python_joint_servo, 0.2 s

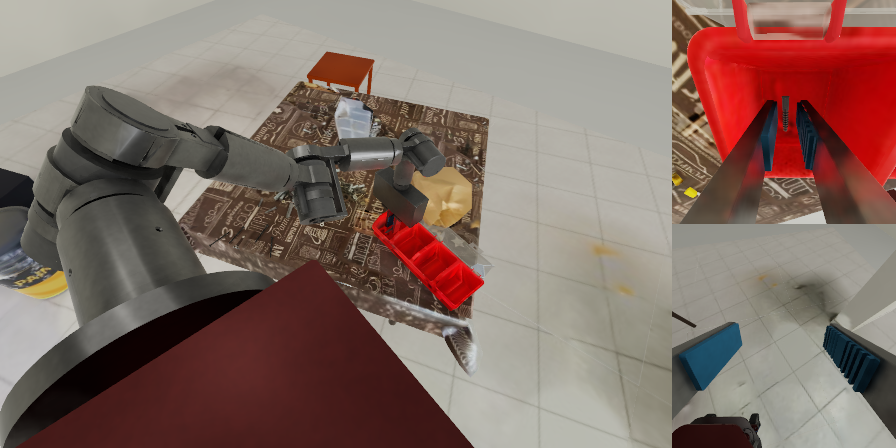R joints 115 -87 71 76 -6 -54 -157, 519 -381 92, 73 -2 -68, -2 -100 0, 74. L joints -133 -83 123 -39 -27 75 -14, 488 402 24, 2 0 -100, -2 -100 0, 17. Torso joints 222. Base. Head 52 53. Camera 27 64 747, 37 48 -79, 80 -61 0
right.servo_j([2.001, -1.511, 1.243, 1.325, -0.106, -0.947, -2.736])
right.gripper.move(0.074)
left.servo_j([-2.314, -1.445, 2.152, -0.686, -0.478, 1.312, -0.242])
left.gripper.move(0.017)
torso.move(0.222)
base.move(0.000, 0.000, 0.000)
head.move(0.914, 0.919)

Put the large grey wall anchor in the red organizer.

left.gripper.move(0.016)
head.move(0.913, 0.919)
